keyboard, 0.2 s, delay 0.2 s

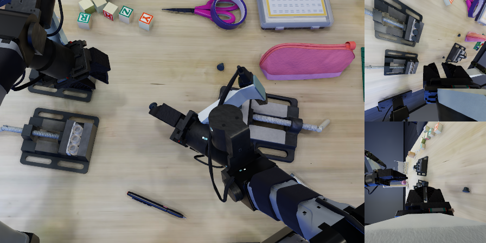R 0 746 289, -71 40 57, 51 86 3, 10. L -122 703 337, 44 88 16, 87 -47 18, 31. Camera 859, 7 94 34, 100 -7 0

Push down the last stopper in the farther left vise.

R> a10 r4 s8 i8 q3 j2 x10 L> d12 r1 s7 k6 q1 l4
